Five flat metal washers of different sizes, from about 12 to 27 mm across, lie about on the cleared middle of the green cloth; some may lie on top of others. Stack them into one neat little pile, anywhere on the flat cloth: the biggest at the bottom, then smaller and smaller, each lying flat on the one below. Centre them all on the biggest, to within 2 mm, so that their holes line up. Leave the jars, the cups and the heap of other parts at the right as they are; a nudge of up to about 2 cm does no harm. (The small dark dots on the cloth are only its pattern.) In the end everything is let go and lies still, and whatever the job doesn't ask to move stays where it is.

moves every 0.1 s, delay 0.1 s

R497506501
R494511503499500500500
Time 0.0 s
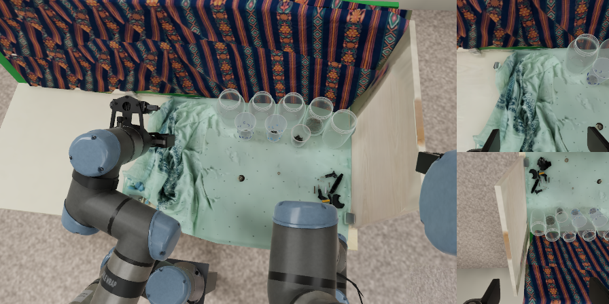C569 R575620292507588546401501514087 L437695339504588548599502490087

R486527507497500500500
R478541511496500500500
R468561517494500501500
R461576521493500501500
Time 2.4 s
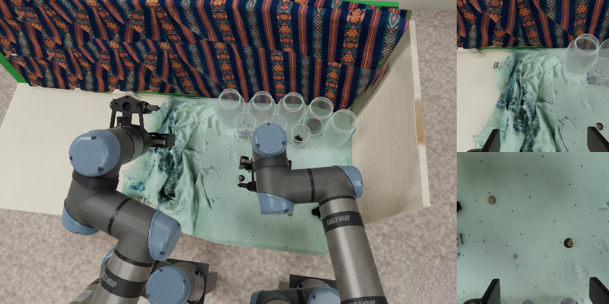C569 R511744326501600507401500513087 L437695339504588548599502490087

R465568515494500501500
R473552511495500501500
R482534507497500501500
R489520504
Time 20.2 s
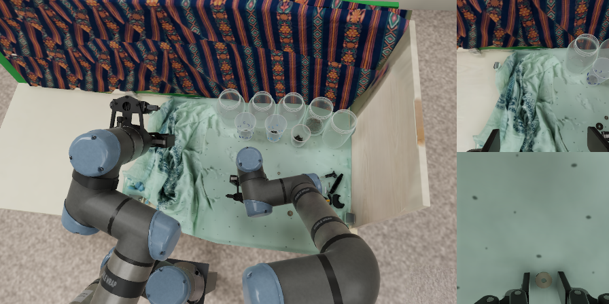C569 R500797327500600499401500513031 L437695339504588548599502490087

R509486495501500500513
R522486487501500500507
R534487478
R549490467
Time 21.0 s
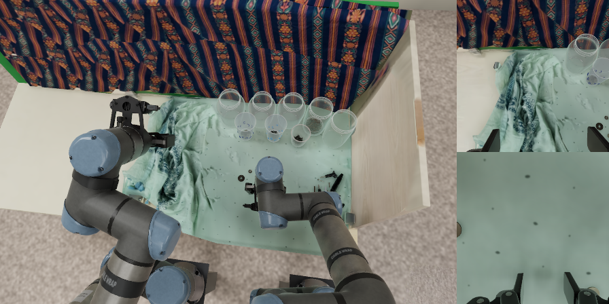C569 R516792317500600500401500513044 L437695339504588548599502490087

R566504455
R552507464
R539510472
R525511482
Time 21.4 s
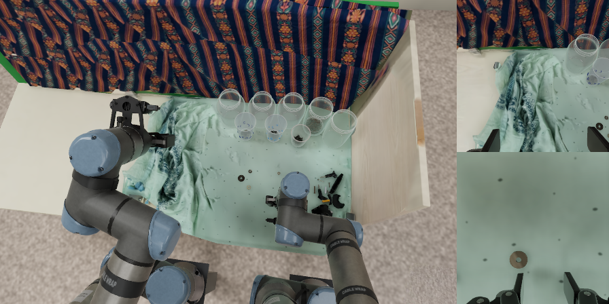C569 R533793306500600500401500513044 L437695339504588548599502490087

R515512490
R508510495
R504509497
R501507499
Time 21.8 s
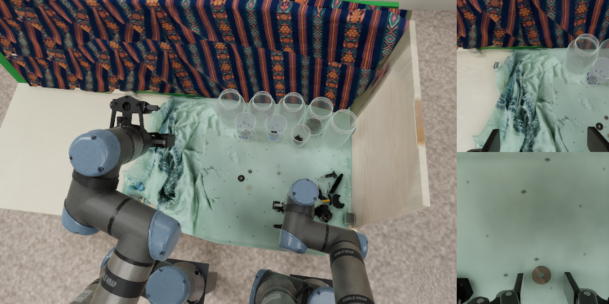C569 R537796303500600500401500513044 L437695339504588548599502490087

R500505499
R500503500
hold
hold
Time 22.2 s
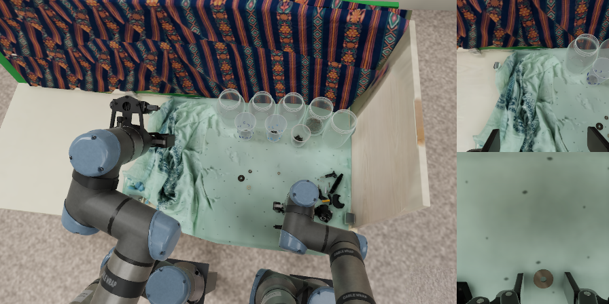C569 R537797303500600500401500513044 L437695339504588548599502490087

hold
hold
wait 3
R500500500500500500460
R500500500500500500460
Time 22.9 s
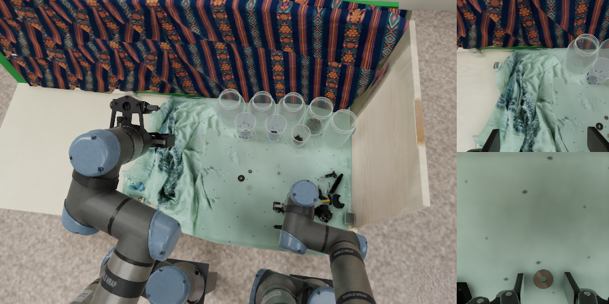C569 R537797303500600500401500513044 L437695339504588548599502490087

R500500500500500500460
hold
R500500500500500500463
R500500500500500500478
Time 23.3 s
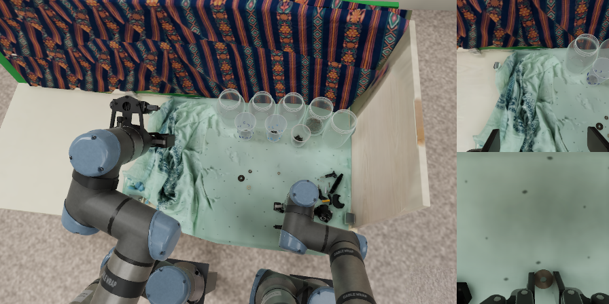C569 R537797303500600500401500513020 L437695339504588548599502490087

R500500500500500500481
R500500500500500500481
R500497500500500500481
R500494500
R496491503
R492488507
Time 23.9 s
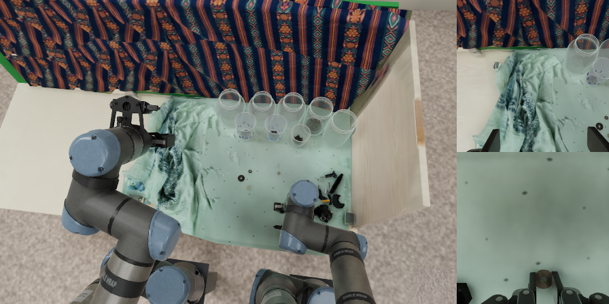C569 R537797303500600500401500513019 L437695339504588548599502490087

R480488517
R469488525
R454490536
R442492544
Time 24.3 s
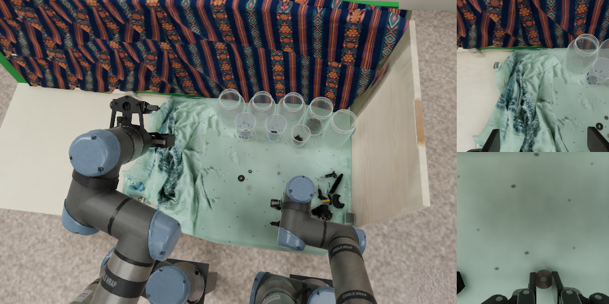C569 R534794306500600500401500513019 L437695339504588548599502490087

R432494551
R426495555
R423497557
R422499557
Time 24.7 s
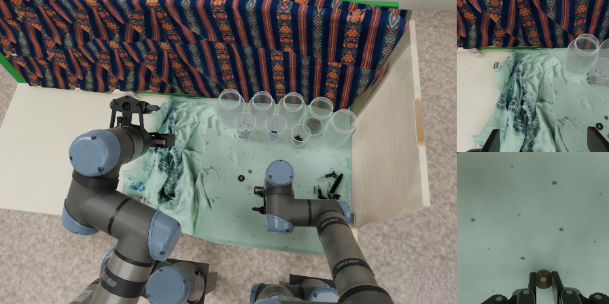C569 R519793318500600500401500513019 L437695339504588548599502490087

R428501553
R434502548
R448505538
R460506529
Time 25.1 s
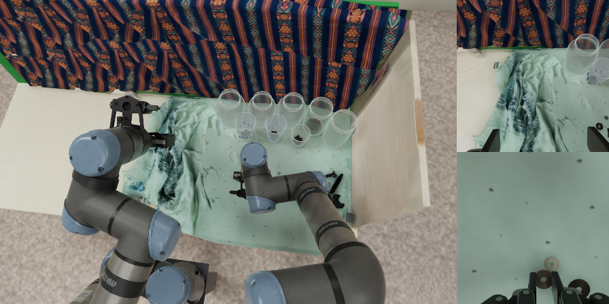C569 R502793331500600500401500513019 L437695339504588548599502490087

R474509519
R484510511
R492510506
R496509504
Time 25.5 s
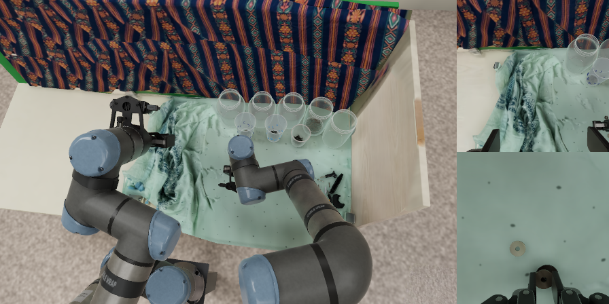C569 R494795336500600500401500513019 L437695339504588548599502490087

R498507502
R499504502
R499503501
hold
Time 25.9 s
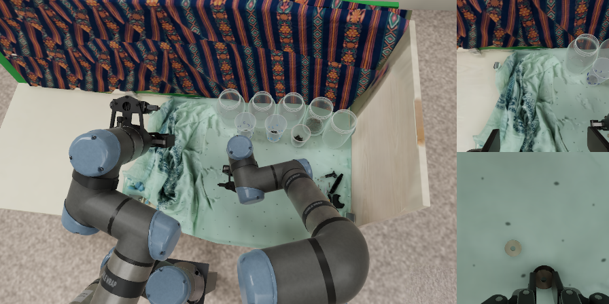C569 R494796337500600500401500513019 L437695339504588548599502490087

hold
hold
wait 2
R500500500500500500515
R500500500500500500515
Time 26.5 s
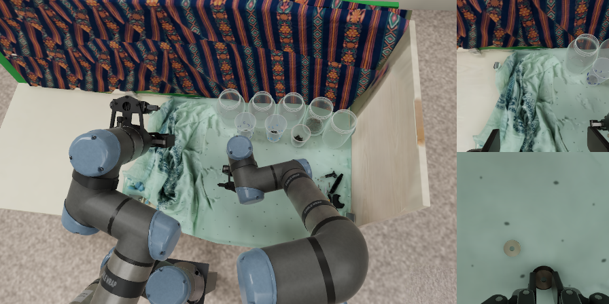C569 R494797337500600500401500513019 L437695339504588548599502490087

R500500500500500500515
R500500500500500500515
R500500500500500500515
hold
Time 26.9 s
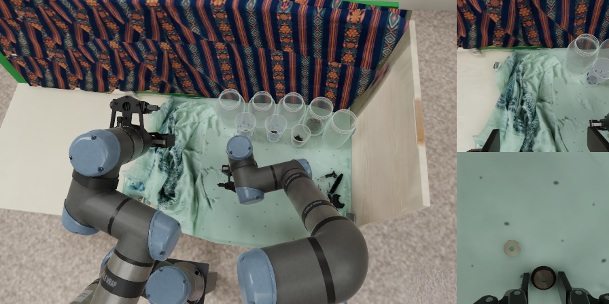C569 R494797337500600500401500513033 L437695339504588548599502490087

hold
hold
R500497500500500500510
R500494500500500500510
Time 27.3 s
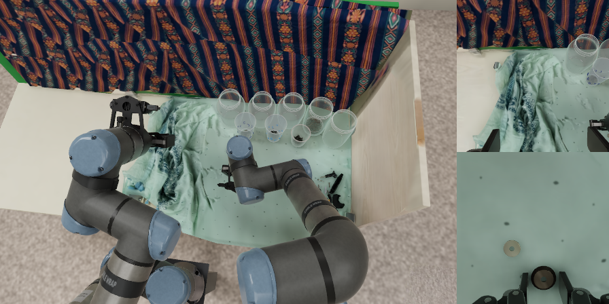C569 R494797337500600500401500513034 L437695339504588548599502490087

R503489496500500500510
R506484493500500500510
R514485483500500500506
R521489472
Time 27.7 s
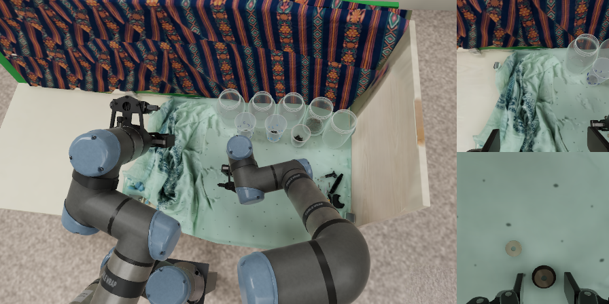C569 R494795336500600500401500513044 L437695339504588548599502490087

R522498471
R520506473
R514510482
R509512489
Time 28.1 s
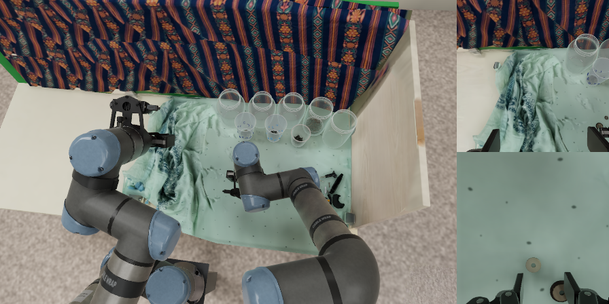C569 R499794330500600500401500513044 L437695339504588548599502490087

R505511494
R503509497
R502508498
R501506499
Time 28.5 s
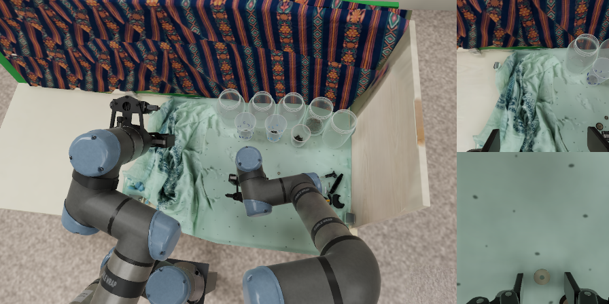C569 R500796328500600500401500513044 L437695339504588548599502490087

R501504500
R500502500
hold
hold
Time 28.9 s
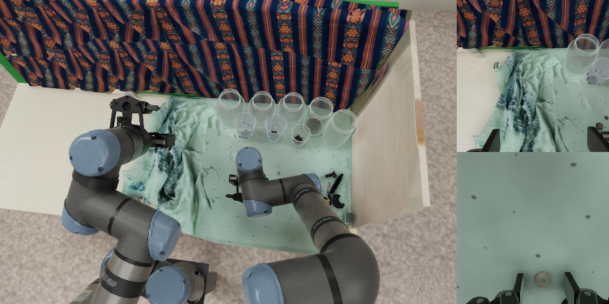C569 R500797328500600500401500513044 L437695339504588548599502490087

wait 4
R500500500500500500460
R500500500500500500460
R500500500500500500460
hold
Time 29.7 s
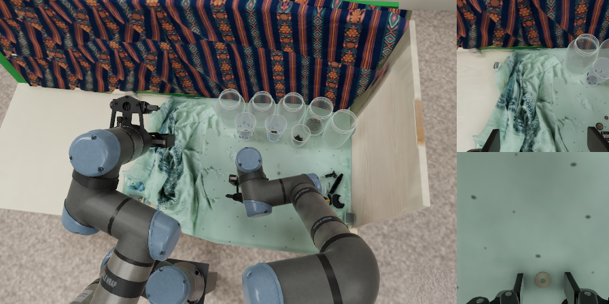C569 R500797328500600500401500513041 L437695339504588548599502490087

R500500500500500500463
R500500500500500500478
R500500500500500500484
R500500500500500500484
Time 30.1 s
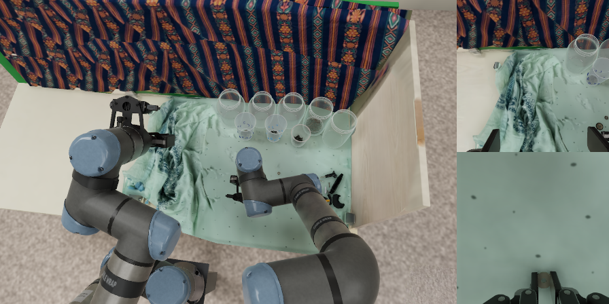C569 R500797328500600500401500513016 L437695339504588548599502490087

R500497500500500500484
R500494500
R497490504
R494485508
R486485519
R479486528
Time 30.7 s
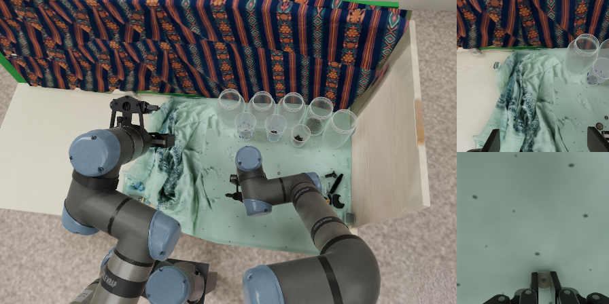C569 R500796328500600499401500513016 L437695339504588548599502490087

R478491528
R480497526
R486502518
R491506511
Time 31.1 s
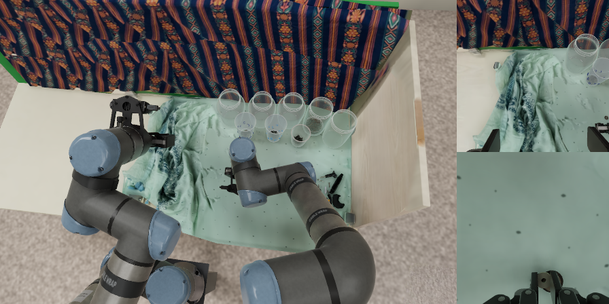C569 R495793334500600500401500513016 L437695339504588548599502490087

R495508506
R497509504
R498506502
R499504502
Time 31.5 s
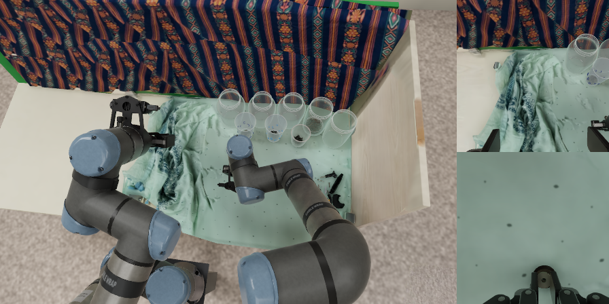C569 R494795336500600500401500513016 L437695339504588548599502490087

R499502501
hold
hold
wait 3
R500500500500500500516
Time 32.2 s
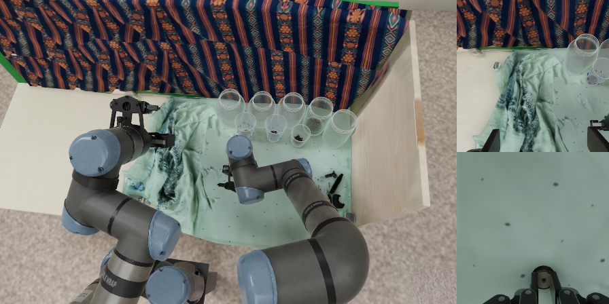C569 R494796336500600500401500513016 L437695339504588548599502490087

R500500500500500500516
R500500500500500500516
R500500500500500500516
R500500500500500500516
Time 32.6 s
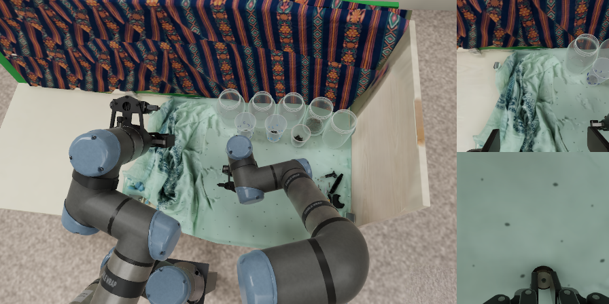C569 R494796336500600500401500513023 L437695339504588548599502490087

hold
hold
hold
R500497500500500500512
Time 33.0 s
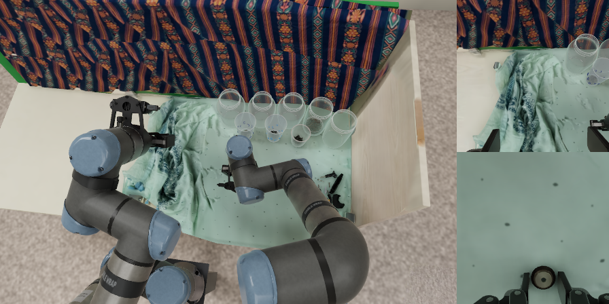C569 R494796336500600500401500513032 L437695339504588548599502490087

R500494500500500500512
R504490503500500500512
R507486506500500500512
R517488514500500500507
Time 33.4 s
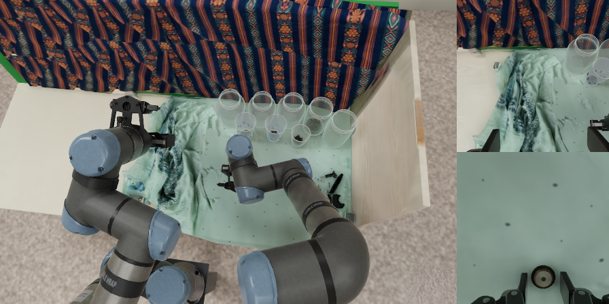C569 R494795337500600500401500513040 L437695339504588548599502490087

R526492521
R527500522
R525507520
R518511514
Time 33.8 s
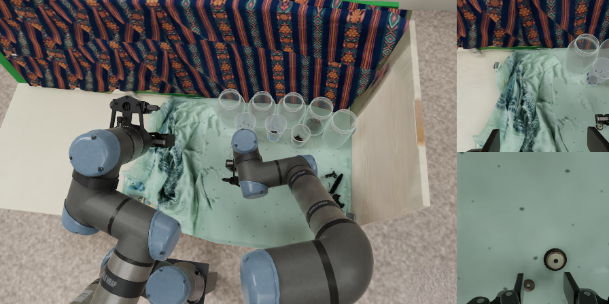C569 R498793340500600500401500513043 L437695339504588548599502490087

R511513509
R507511505
R504510502
R502507501
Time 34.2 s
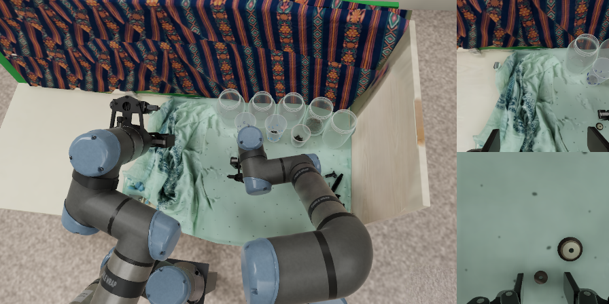C569 R502796343500600500401500513043 L437695339504588548599502490087

R501506499
R501504499
R501503499
R501502499
